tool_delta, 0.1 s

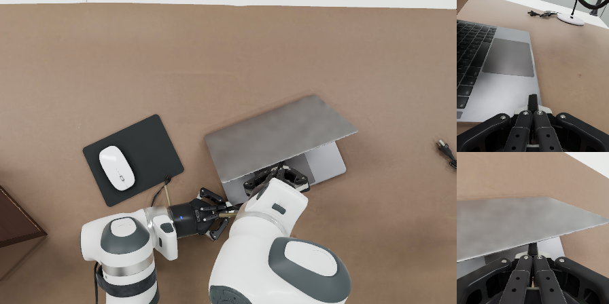R 122 714 46, 32 76 57, 90 -43 8, 0. L 32 855 -45, 92 35 19, 27 -20 -94, 0. Camera 879, 1 99 11, 100 -1 0

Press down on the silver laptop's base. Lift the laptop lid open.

R521496498504495496500 L481498504500496502499
